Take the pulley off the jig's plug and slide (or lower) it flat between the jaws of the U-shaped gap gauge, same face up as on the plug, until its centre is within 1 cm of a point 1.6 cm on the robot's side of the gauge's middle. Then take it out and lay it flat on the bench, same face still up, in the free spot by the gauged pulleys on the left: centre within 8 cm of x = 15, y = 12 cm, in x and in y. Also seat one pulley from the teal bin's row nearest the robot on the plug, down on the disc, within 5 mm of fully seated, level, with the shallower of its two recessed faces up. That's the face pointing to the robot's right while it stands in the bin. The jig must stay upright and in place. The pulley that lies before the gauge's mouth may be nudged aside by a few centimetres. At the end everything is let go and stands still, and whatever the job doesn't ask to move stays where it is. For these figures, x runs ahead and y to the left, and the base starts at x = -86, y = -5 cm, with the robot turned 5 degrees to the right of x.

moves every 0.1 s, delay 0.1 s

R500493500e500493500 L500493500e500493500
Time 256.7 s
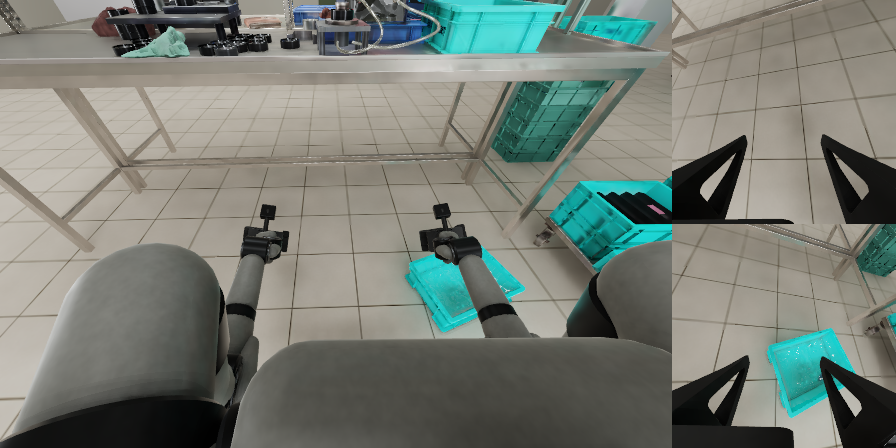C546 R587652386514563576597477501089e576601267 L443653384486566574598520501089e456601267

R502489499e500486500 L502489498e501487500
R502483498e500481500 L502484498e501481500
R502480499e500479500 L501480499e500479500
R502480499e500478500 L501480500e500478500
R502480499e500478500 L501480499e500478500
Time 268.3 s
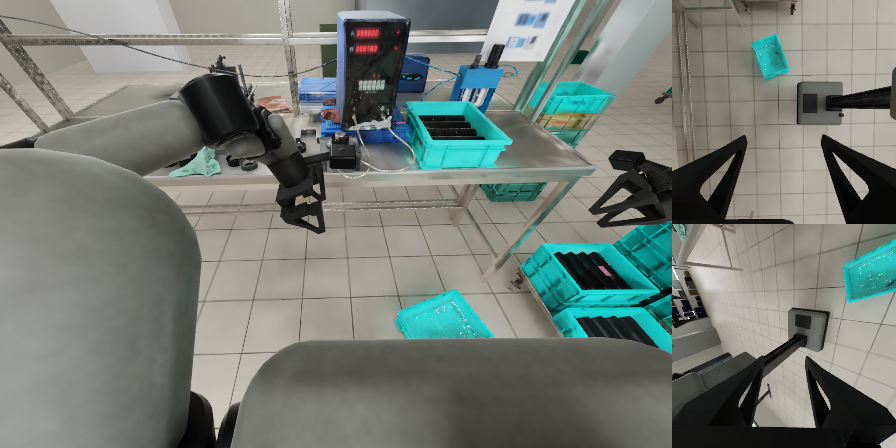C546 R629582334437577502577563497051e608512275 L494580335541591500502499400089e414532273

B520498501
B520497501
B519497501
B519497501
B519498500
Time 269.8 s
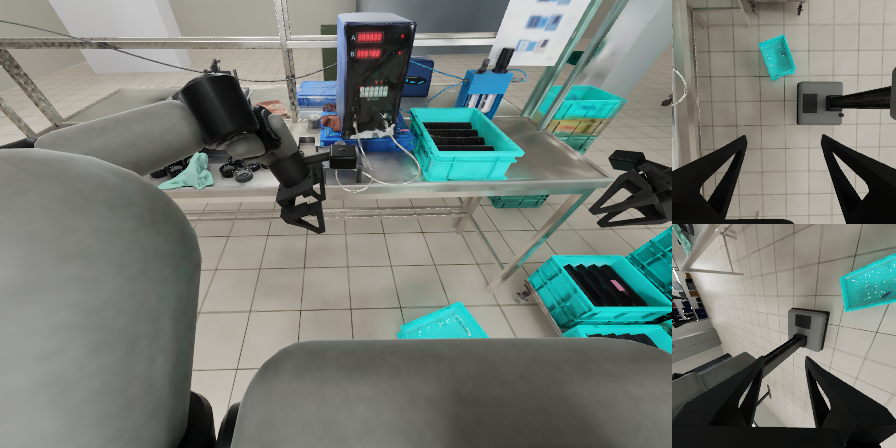C546 R629582334437577502577563497051e608512275 L494580335541591500502499400089e414532273

B520498501
B520498501
B520498500
B520498500
B520497501
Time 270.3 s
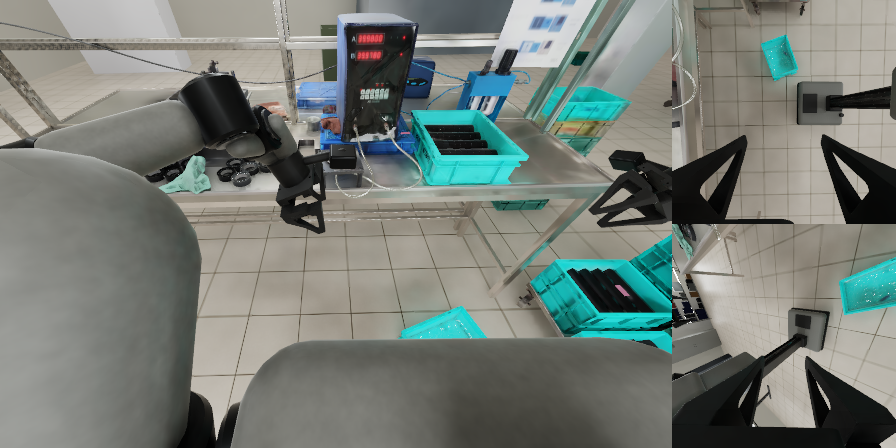C546 R629582334437577502577563497051e608512275 L494580335541591500502499400089e414532273

B520497501
B520497501
B520498501
B520498501
B520498500
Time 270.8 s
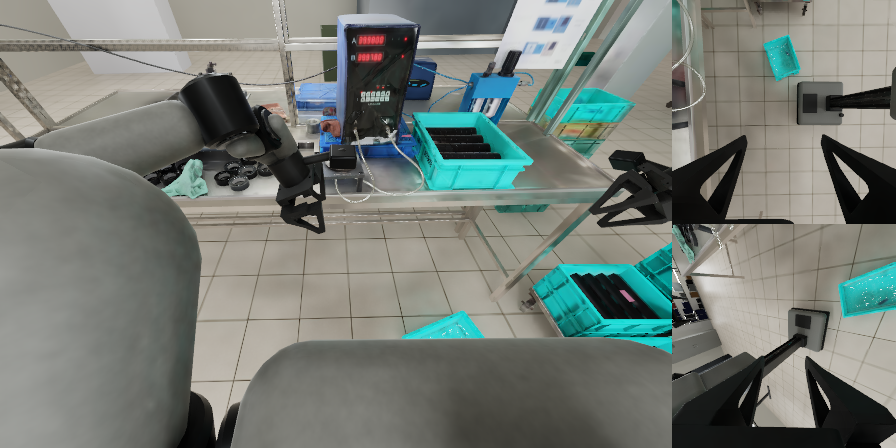C546 R629582334437577502577563497051e608512275 L494580335541591500502499400089e414532273

B520498500
B520498501
B519498501
B519497501
B519497500
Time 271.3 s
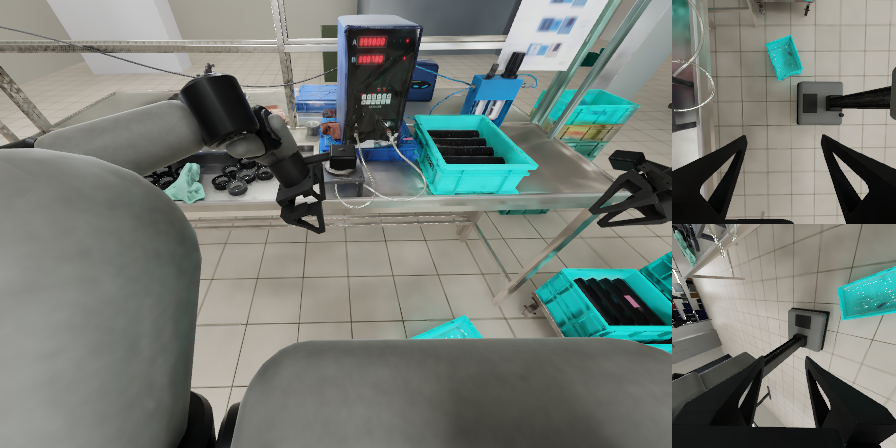C546 R629582334437577502577563497051e608512275 L494580335541591500502499400089e414532273

B520497500
B520498501
B520498501
B520498500
B520498500
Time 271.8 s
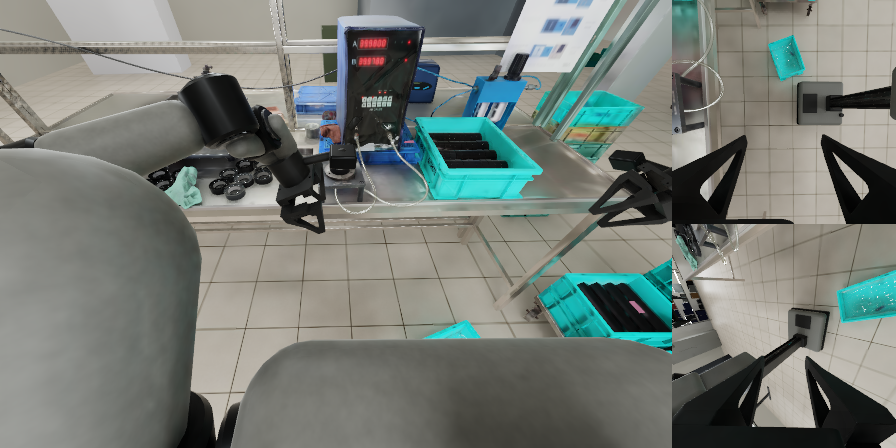C546 R629582334437577502577563497051e608512275 L494580335541591500502499400089e414532273

B520498501
B520497501
B520497501
B520497501
B520498501
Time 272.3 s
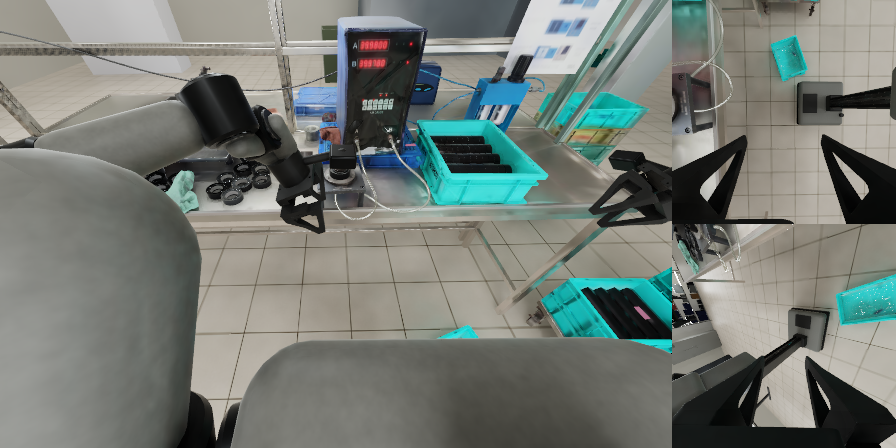C546 R629582334437577502577563497051e608512275 L494580335541591500502499400089e414532273

B520498500
B520498500
B520498501
B520498501
B520498500
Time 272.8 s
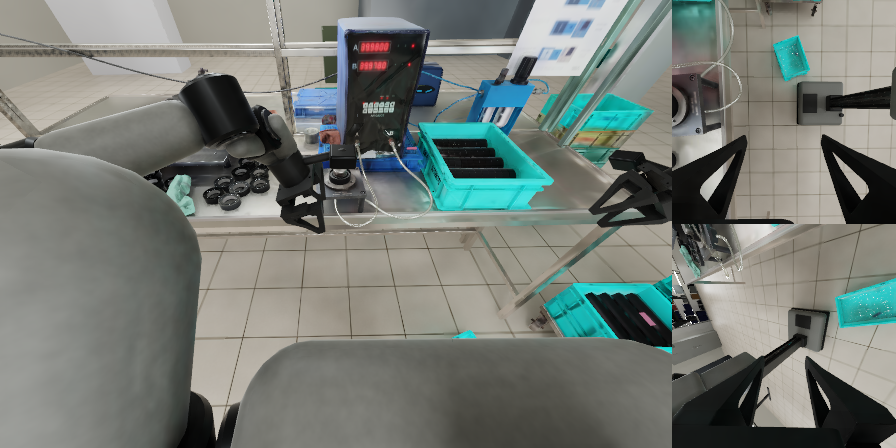C546 R629582334437577502577563497051e608512275 L494580335541591500502499400089e414532273

B520497500
B520497501
B520497501
B520498501
B520498501
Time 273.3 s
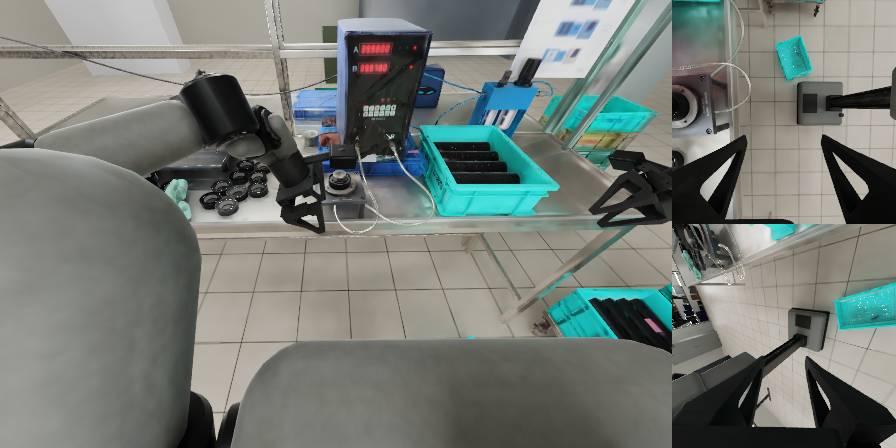C546 R629582334437577502577563497051e608512275 L494580335541591500502499400089e414532273

B520498501
B520498500
B520498500
B519498501
B519497501
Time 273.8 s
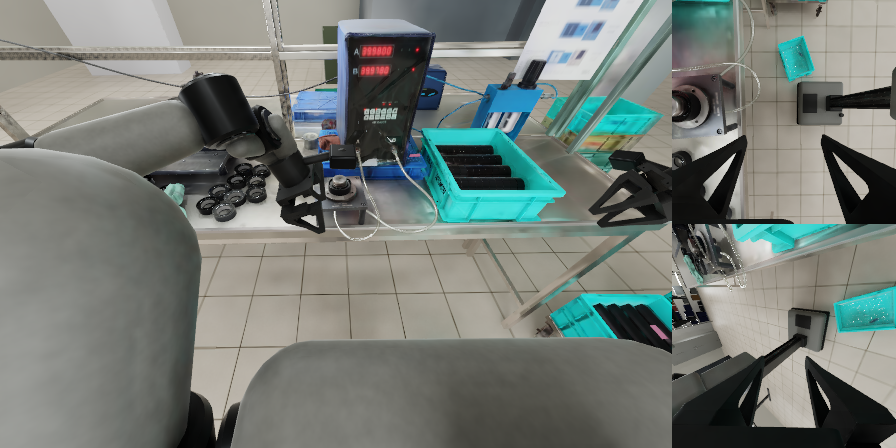C546 R629582334437577502577563497051e608512275 L494580335541591500502499400089e414532273

B519497500
B520497500
B520498501
B520498501
B520498501
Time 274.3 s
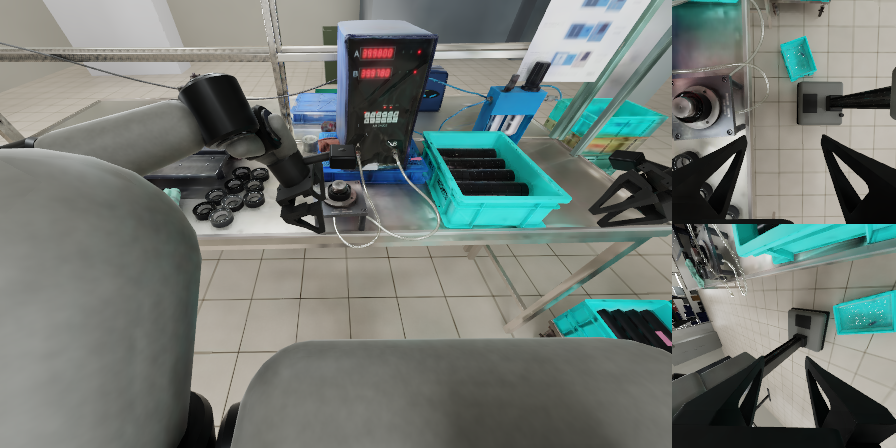C546 R629582334437577502577563497051e608512275 L494580335541591500502499400089e414532273

B520498501
B520498500
B520498500
B520497501
B520497501
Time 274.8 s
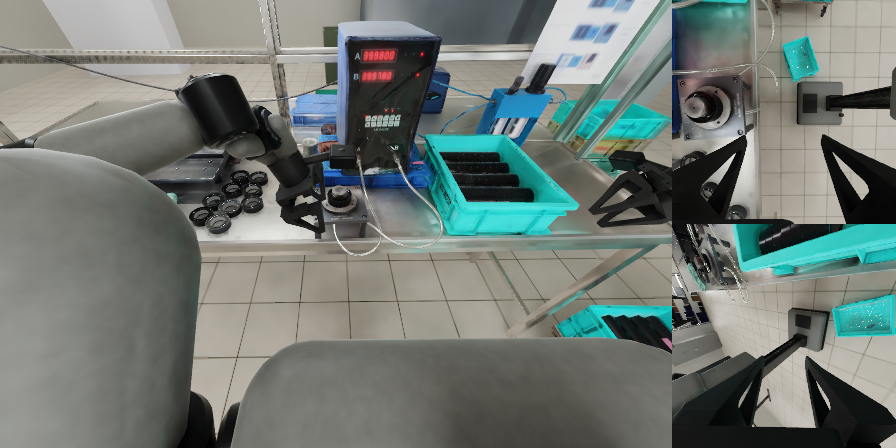C546 R629582334437577502577563497051e608512275 L494580335541591500502499400089e414532273

B520497500
B520498501
B520498501
B520498501
B520498500
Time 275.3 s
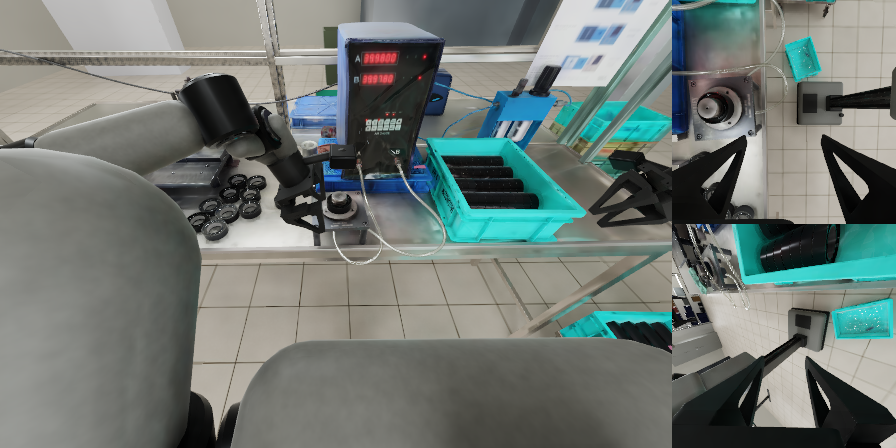C546 R629582334437577502577563497051e608512275 L494580335541591500502499400089e414532273

B520498501
B520497501
B520497500
B520497500
B520498501
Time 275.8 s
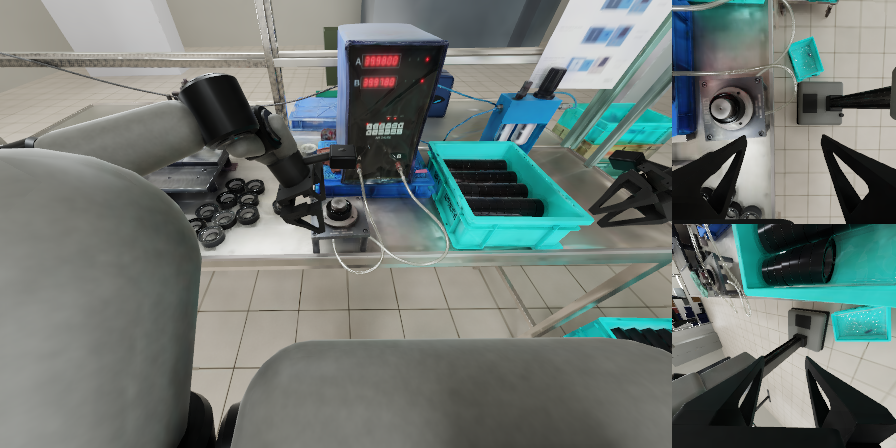C546 R629582334437577502577563497051e608512275 L494580335541591500502499400089e414532273

B520498501
B520498500
B519498500
B519498501
B519498501
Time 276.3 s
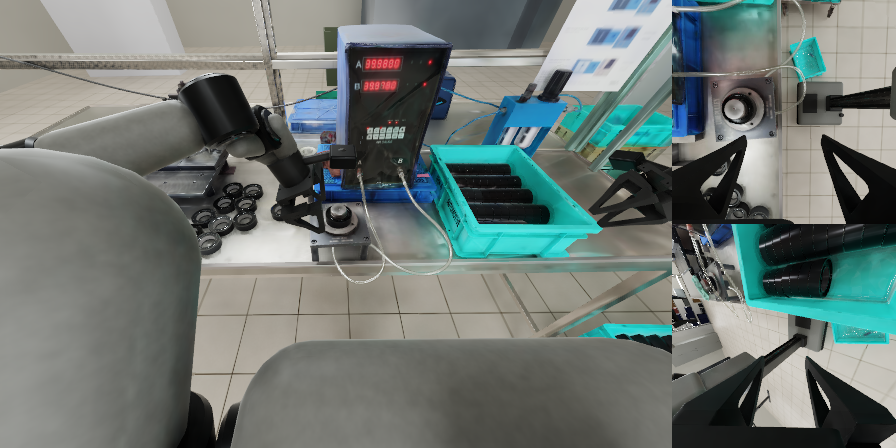C546 R629582334437577502577563497051e608512275 L494580335541591500502499400089e414532273

B520497501
B520497501
B520497501
B520498500
B520498500
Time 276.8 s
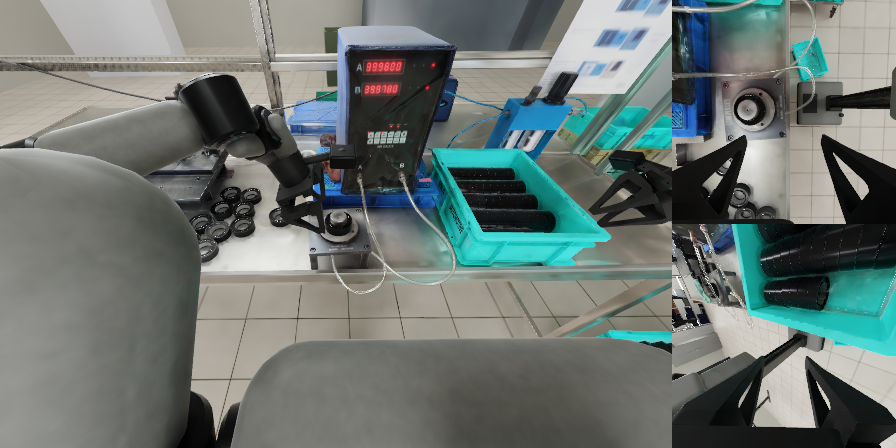C546 R629582334437577502577563497051e608512275 L494580335541591500502499400089e414532273

B520498501
B520498501
B520498501
B520497500
B520497500
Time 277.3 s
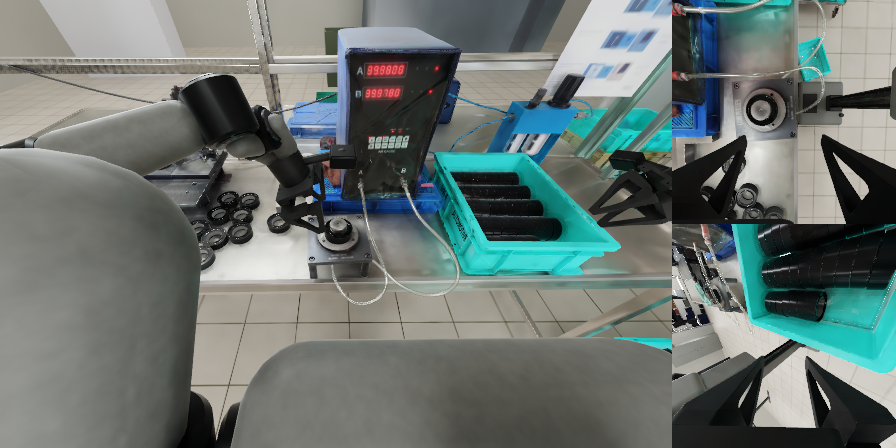C546 R629582334437577502577563497051e608512275 L494580335541591500502499400089e414532273

B520497501
B520498501
B520498501
B520498500
B520498500
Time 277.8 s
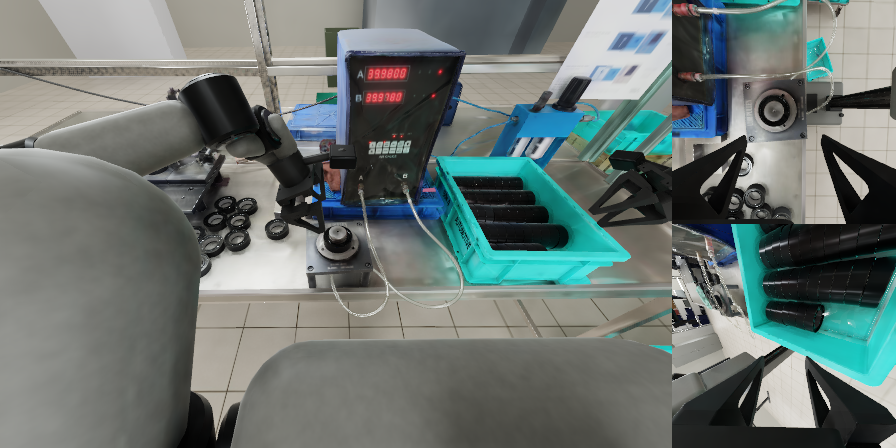C546 R629582334437577502577563497051e608512275 L494580335541591500502499400089e414532273

B520498501
B520498501
B520497500
B515498500
B510498500
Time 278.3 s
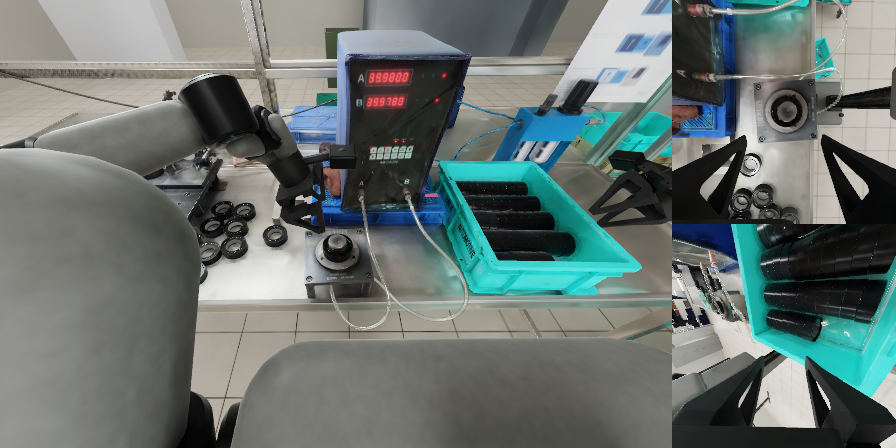C546 R629582334437577502577563497051e608512275 L494580335541591500502499400089e414532272

B505499500
hold
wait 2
R499504498 L502503499
R497509497500500501500 L505507498
R494520493500499503500 L510515496
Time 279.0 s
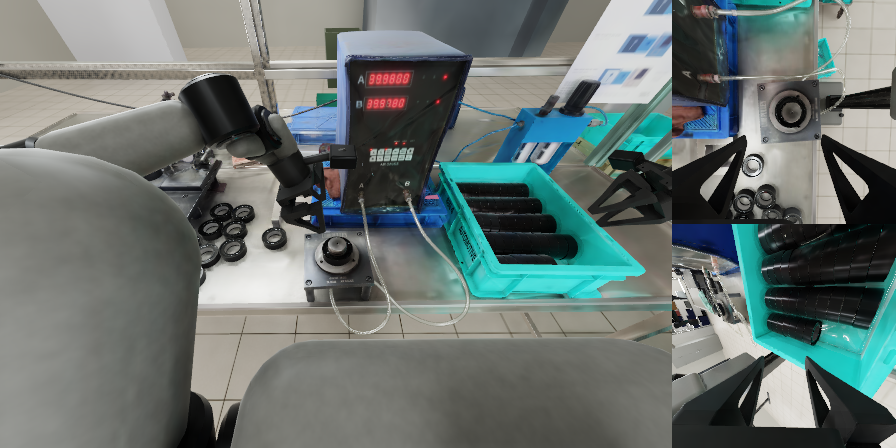C546 R628582334436577503577564497051e609513275 L495580335542591500502500400089e415533273

R492530488499499505500 L512523494e504503504
R491536485498500505500 L515528492500499499500e505503505
R491537485499499505500 L515526494
R493528488499499504500 L511515500
R496520490 L508512498
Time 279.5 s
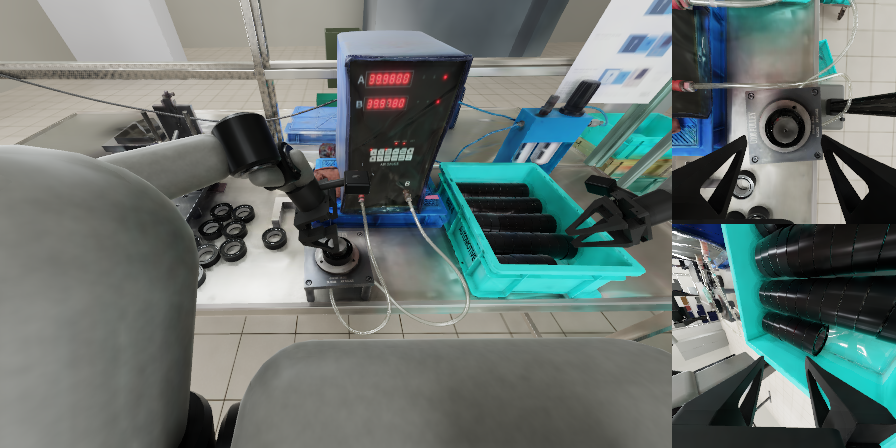C546 R623595331430571502571570499051e611517273 L501591332543590501503500400089e416536275

R499509495 L502508499e502495501
R500503498 L499504501e501493500
L498499503
L498497504
hold
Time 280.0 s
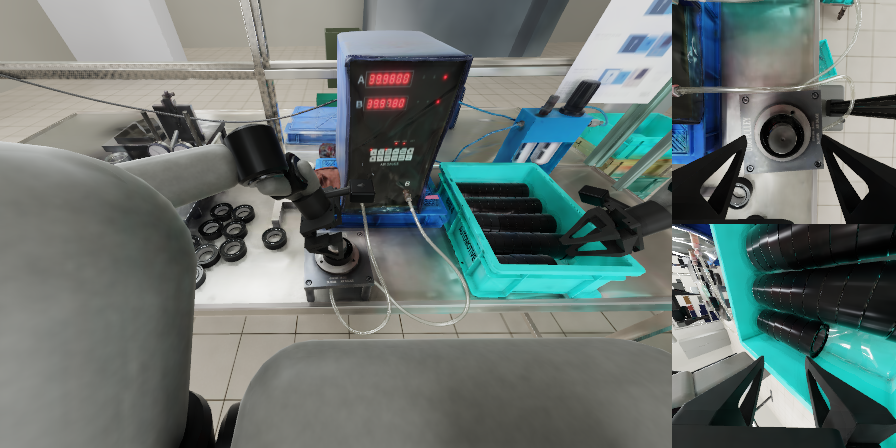C546 R623599329429571501571571499051e612519273 L503594331543590500503499400089e417536277

hold
R500508497 L499504501
R500515496500501500500 L499509501
R498522495 L497515502
R498524496 L496520501e501497499
R498524498 L497521500e502495500
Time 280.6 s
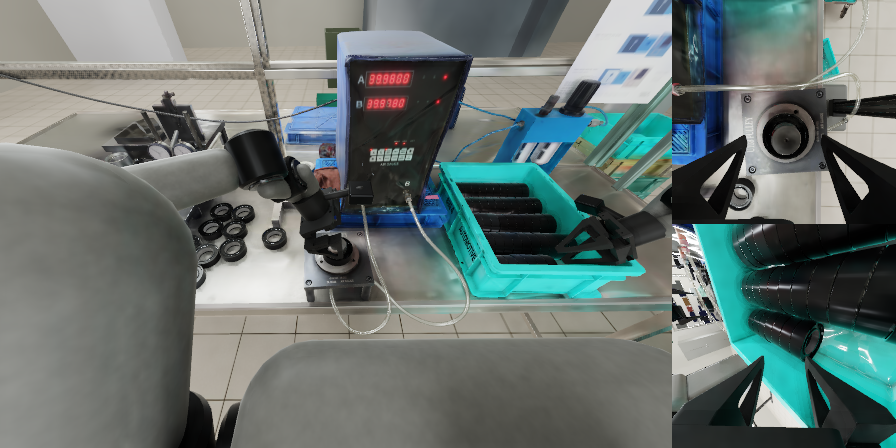C546 R623605327430571502571570498051e613521273 L502597332543590501503500400089e417537276

R498522500 L498516501
R495516499 L500509503
R491509499 L501509501
R491503500 L500507500
R490501500 L501504500e502492502
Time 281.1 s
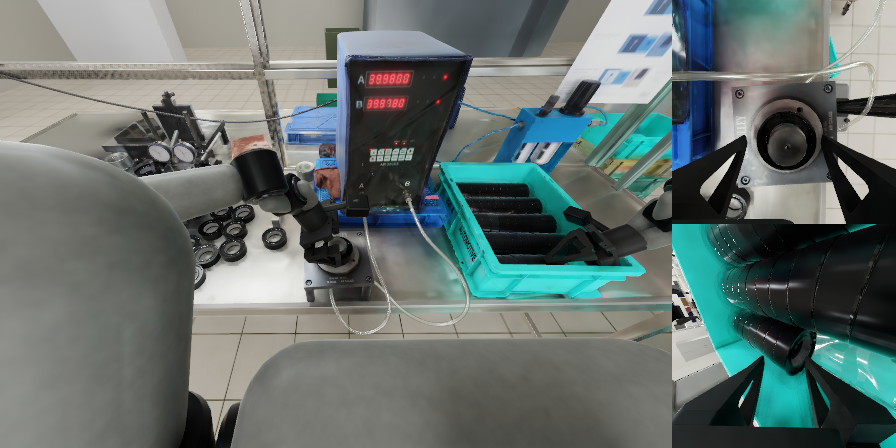C546 R621613327430571502571570498051e613524274 L501604332542591501503500400089e418537277

R495500500 L501502500e502491502
L500498501
L501497502
hold
R501498499
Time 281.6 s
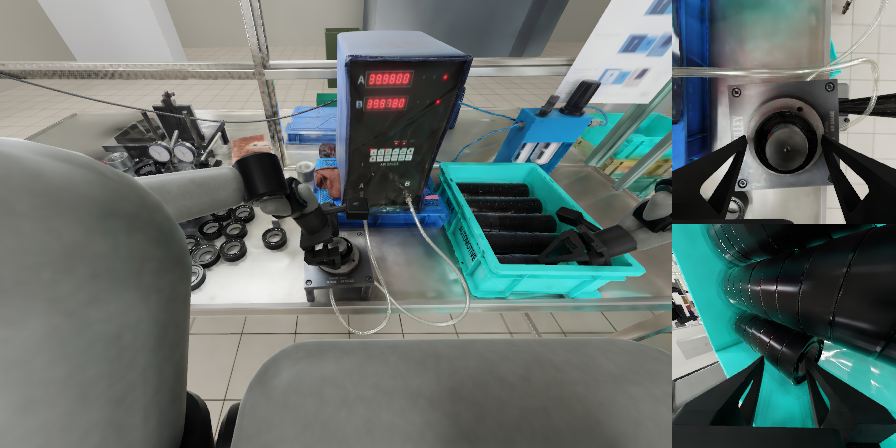C546 R619613328429571502571571499051e613524274 L501605332542591501503500400089e418535277

hold
hold
hold
hold
R500500500500500501460 L500500500500500500460
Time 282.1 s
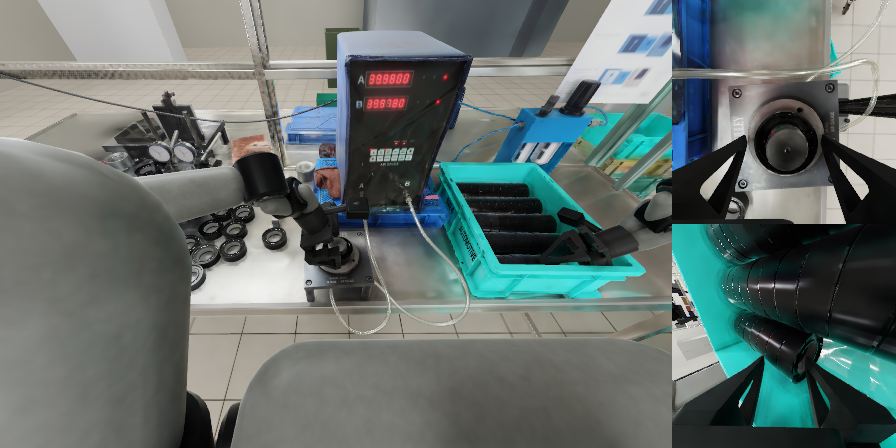C546 R619613327429571502571571498051e613524274 L502605332542591501503500400089e418535277

R500500500500500501460 L500500500500500500460
R499499501500500500463 L500500500500500500460
R499501500500500499475 L499500501500500500460
R501501500500500500475 L499499501500500500460
R501501499500500500475 L499499501500500500460
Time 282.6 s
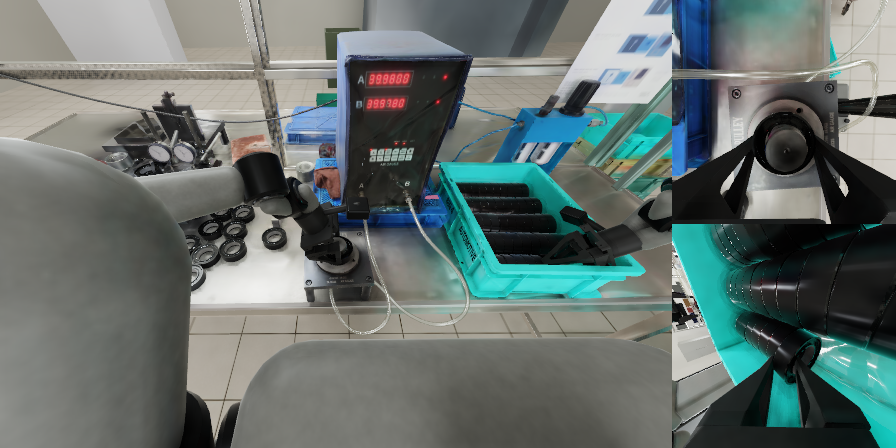C546 R620612328429571503571571498026e613524273 L502605332543590501503500400066e418535277

R501499499 L499496500
R501497499 L499492500
R505490499 L500483499
R506483500 L500475500
R505470500 L496471505e500474496
R503459501 L492472510e501473495
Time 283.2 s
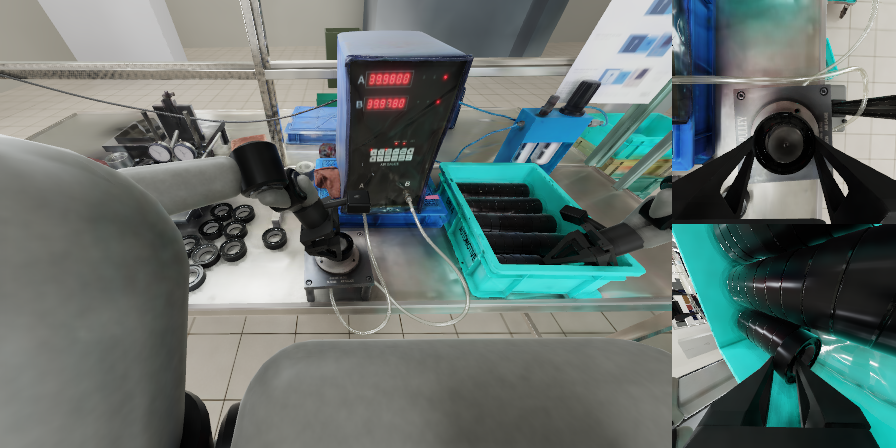C546 R620610327429570501570571498026e613523273 L502600332543590500503499400066e418533277

R502453503504499500490 L478480525
R498454506506496500490 L467488536
R490452510510491500490 L457498543
R485450512514487500490 L458502541
R479457512518484500490 L459505541
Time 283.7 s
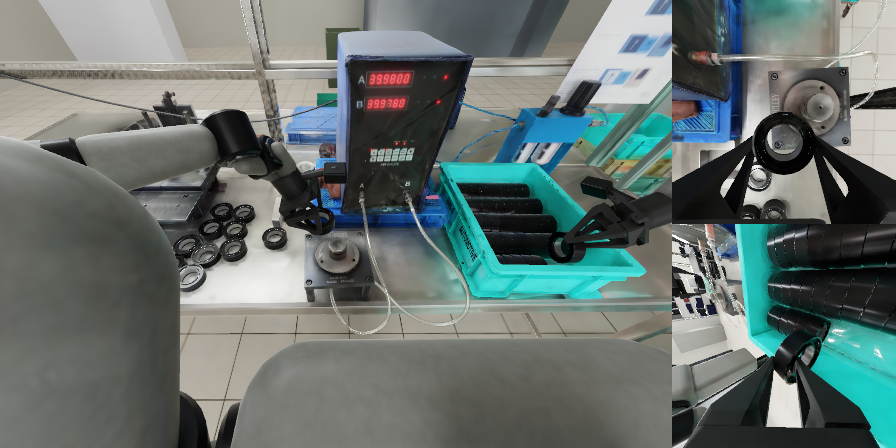C546 R618591328430571500571570509026e613513267 L490594346543590501503500400066e418527276

R477465510519483500490 L460508540
R472478507519483500490 L468516535
R467483507520482500490 L473522531
R465486507521481500490 L483533520
R466485507521482500490 L490538513
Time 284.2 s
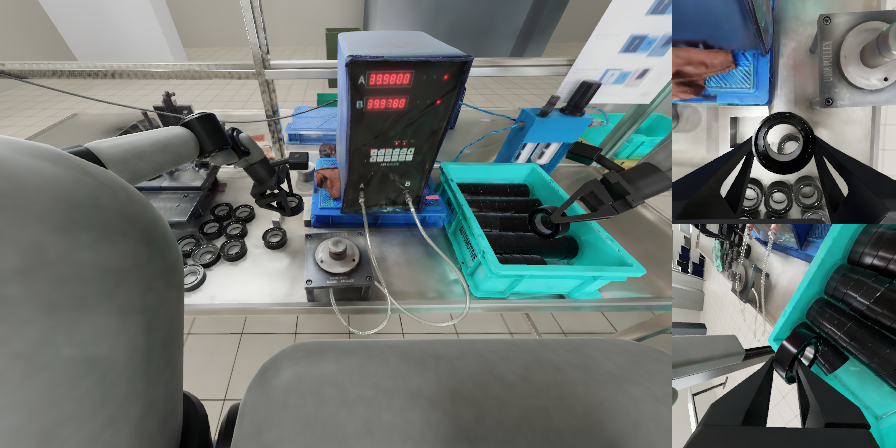C546 R603580332430571500561560552026e613506257 L471601365542591503504501400066e420533280

R468485506520483500490 L498535505
R469485506519483500490 L500531503
R468486506519482500490 L501519502
R467487506520482499490 L501510502
R466487506520481499490 L501502502
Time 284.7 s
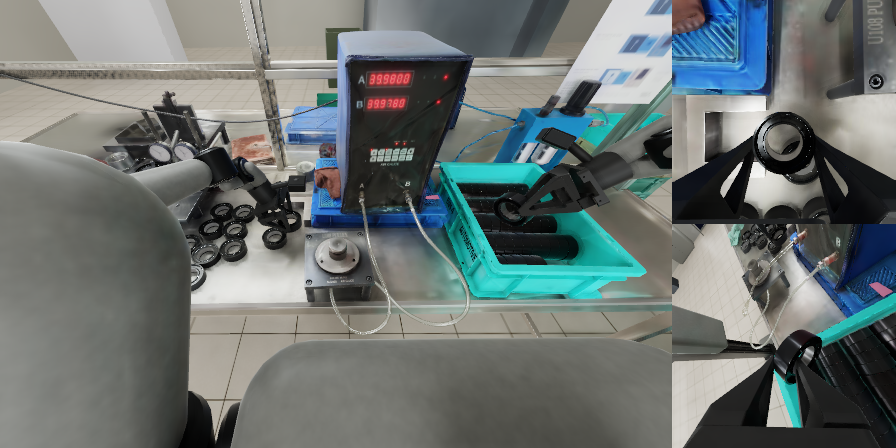C546 R586576334429571500538538584026e613505251 L469617366543590500504498400066e422542284

R467487506520481500490 L500499503
R475489505516486500490e503502497 L499498502
R482491504511490500490e503502498 L499498502
R494496502506496500490 L500498502
L499498502
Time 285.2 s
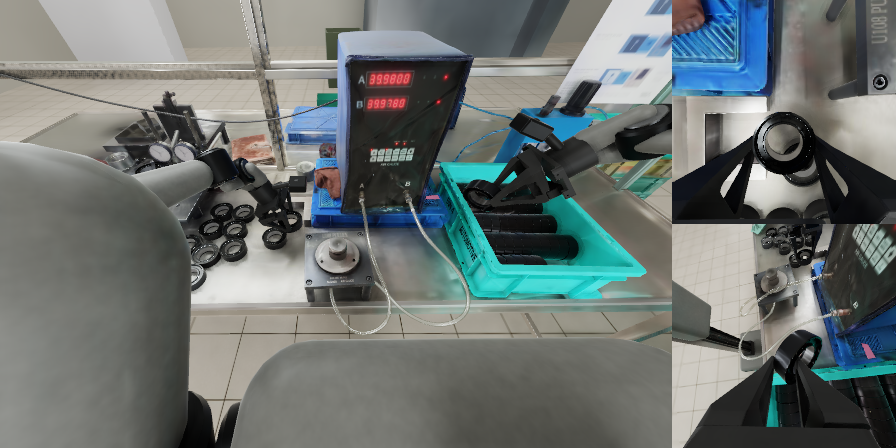C546 R572572336429571501515514598026e614505250 L469617366543590500503499400066e423542284

R502498501 L500498502
R501496501 L500498501
R501496502
R501496502
R501497501
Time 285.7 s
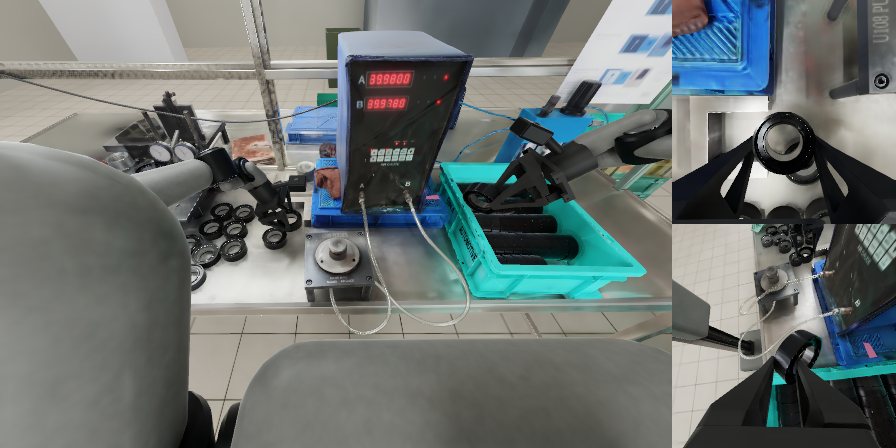C546 R573573336429571501515513598026e614505250 L469617367543590501503499400066e423542284

R500498500
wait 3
L500503501
L499507502
L500508508
L500509511
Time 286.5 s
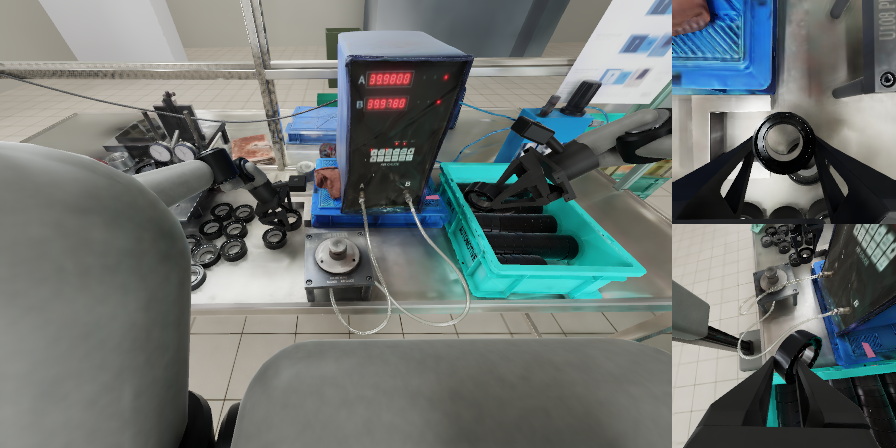C546 R573572336429571502515513598026e614505250 L468618368542591502503500400066e423543285

L502504515
L503501514
L503503514
L502506512
L503509511
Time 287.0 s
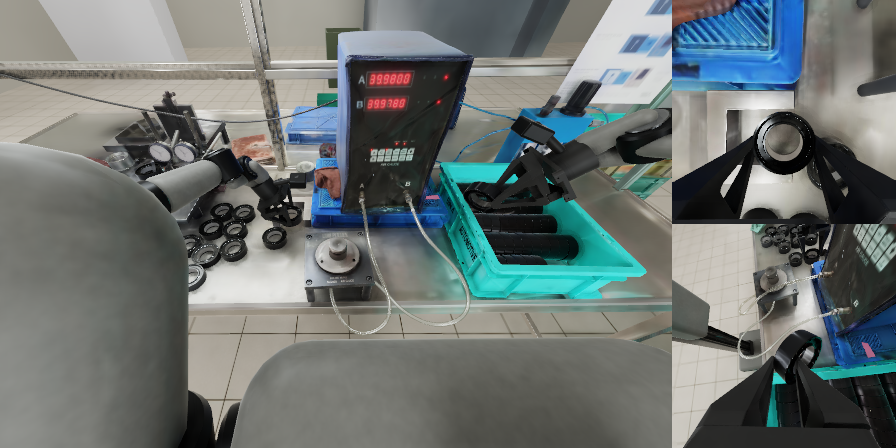C546 R573572336429571502515513598026e614505250 L468621376542591502504501400066e428548289

L503511511
L503509509
L503508505
L502505501
L502502499
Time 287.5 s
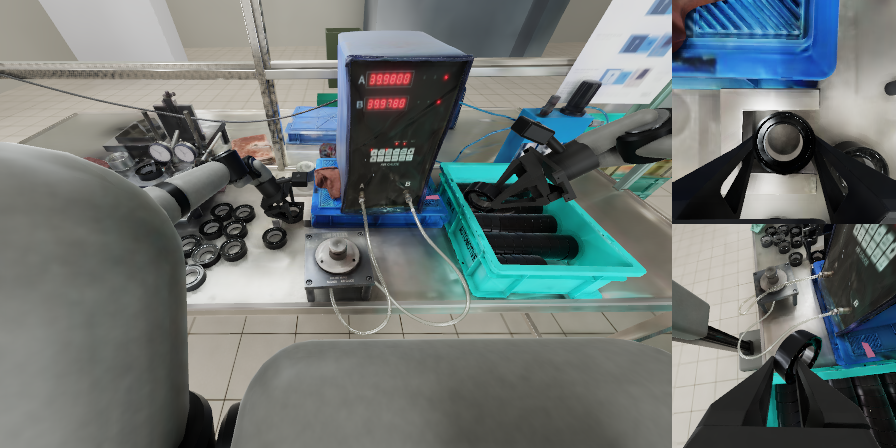C546 R573572336429571502515513598026e614505250 L468624381542591503504501400066e433551294

L501501498
L501500498
L501500498
L501500498
hold
hold
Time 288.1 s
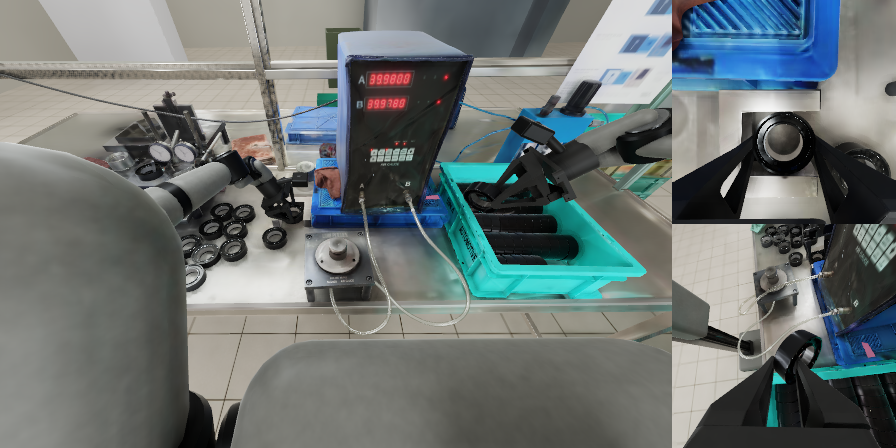C546 R573572336429571502515513598026e614505250 L468624381543590502503500400066e433551294

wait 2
R495500500502497500490 L500496499
R489501499505494500490 L500491499
R478503498511489499490 L498482496
R469505497514484499490 L498473493
R466506495515482499490 L492468481501499500490
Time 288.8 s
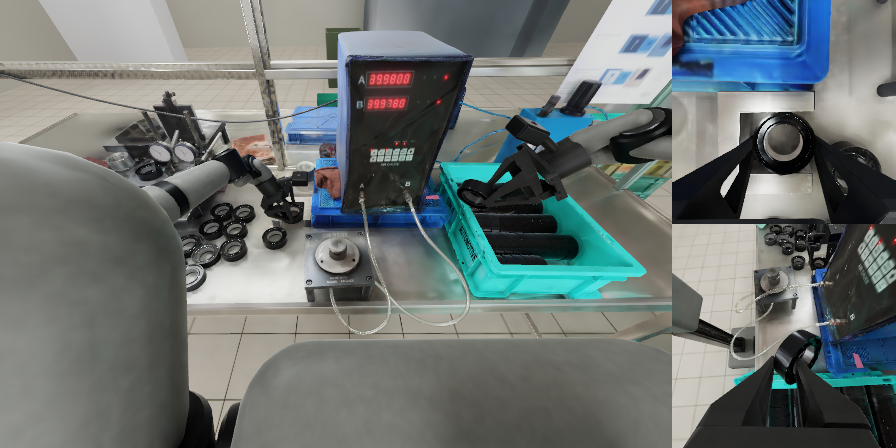C546 R569572336430571503505500600026e614505250 L468622380543590501503499400066e431549292

R467507496515483499490 L485470468501498500490
R464506495515482499490 L476484455501495501490
R465506496515482499490 L468495448500491502490
R465505496515482500490 L469501442499491502490
R465506496515482500490 L470503441500491501490
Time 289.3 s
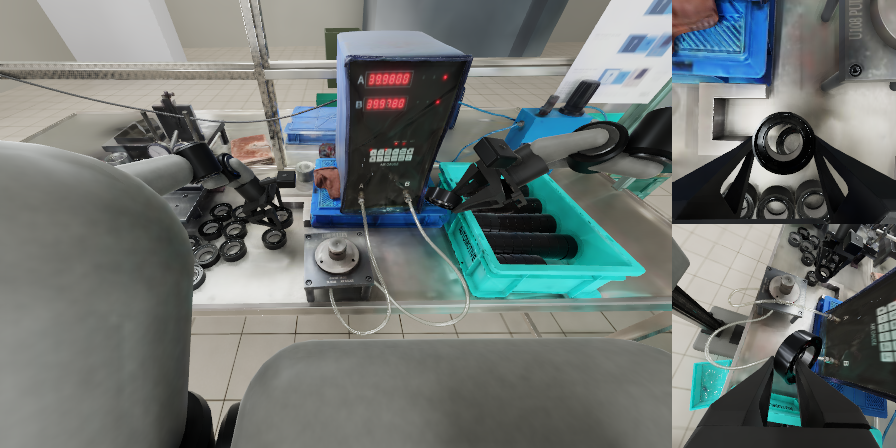C546 R553574335431573503475472593026e614507255 L462612361543590504508501400066e418536277

R465506496516482499490 L471504442500491501490
R464506495516482499490 L472503443499492501490
R465504495515483500490 L478509455500494500490
R466503496514484500490 L483516465500496500490
R466503497515483500490 L489523475
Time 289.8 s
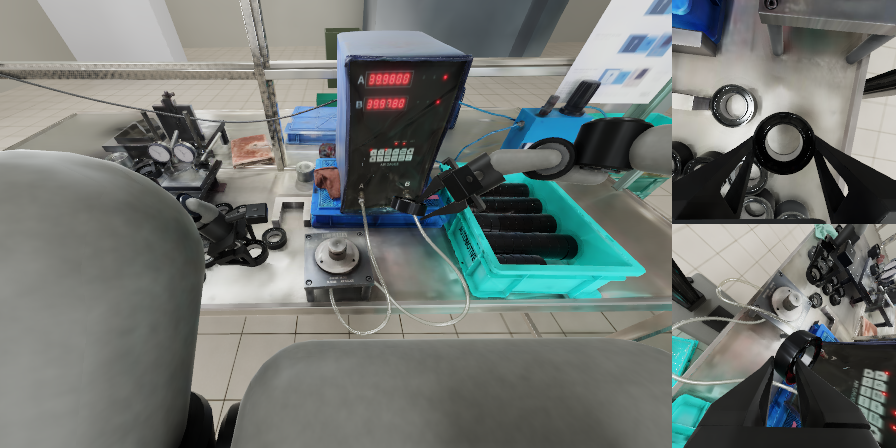C546 R538578334432573503450450570026e613510262 L450616336541591509520501402066e412522258

R464503496516482500490 L496525480
R463504496516482499490e498515521 L498519490
R463504495516482499490e497516521 L498514496
R464507495514483500490 L497509500
R466510495513484500490 L500504500
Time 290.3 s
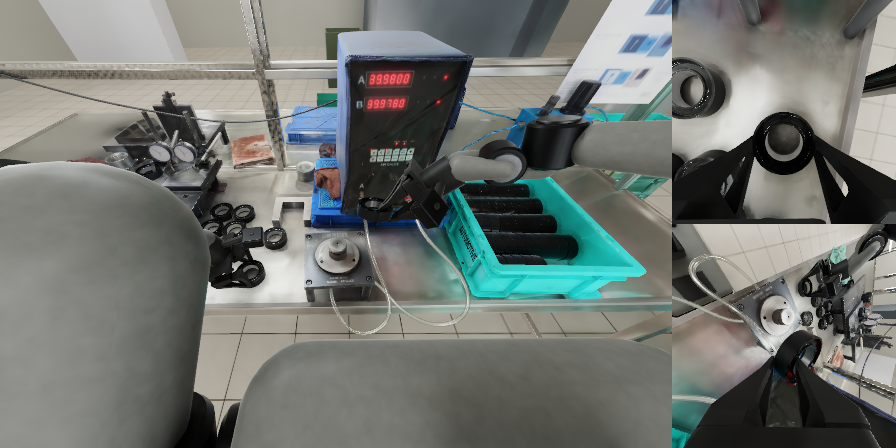C546 R522580333433574505432436535026e612516272 L449625329542591508521499402066e411524257

R466512496513485500490
R466513497512486501490
R472512496508489501490
R480509498505493501490
R489503500503497500490
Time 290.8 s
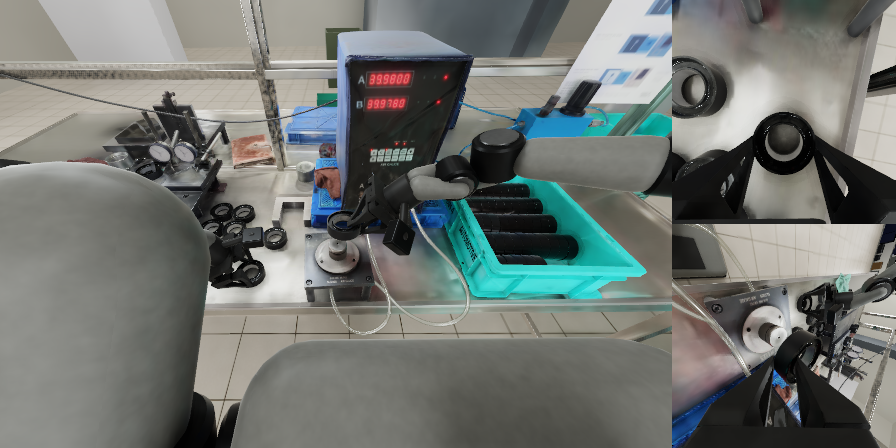C546 R508586331432574503427432505026e608523282 L449625329542591509521500402066e411524257

R496501502
hold
hold
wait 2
L499500500500500500519
L499500500500500500519
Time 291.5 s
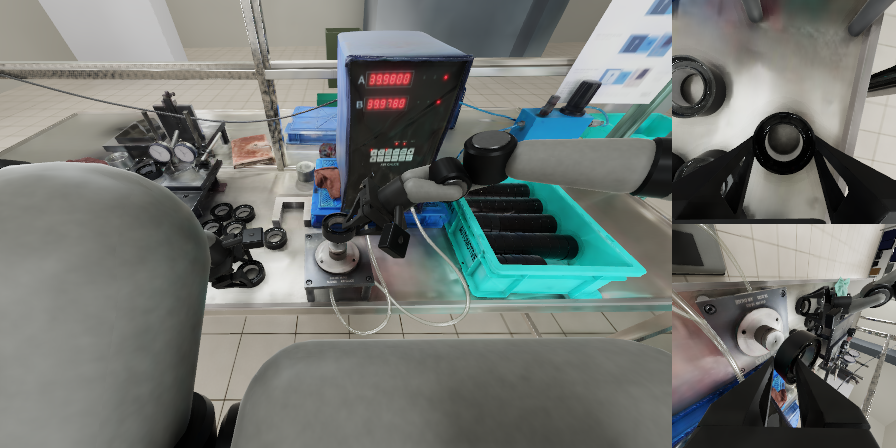C546 R506586331432573502427432503026e607524283 L449626329542591509521500402066e411524257

L500499500500500500517
hold
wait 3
L499493500
L498487500
L499473499
